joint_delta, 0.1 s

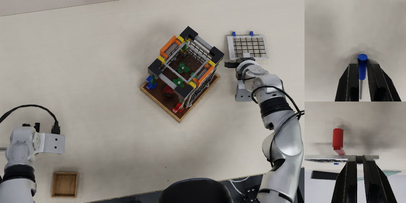R joints -78 -44 59 54 -92 -43 12, 449 -226 42, 62 -7 -78, 7 100 -3, 7. L joints -53 81 -63 24 6 -8 -65, 248 373 19, 1 16 -99, -100 8 0, 10. Camera 81 62 938, 29 -2 -96, -8 -100 0

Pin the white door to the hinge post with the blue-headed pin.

R488437469407554446560493 L462539519456477515440490
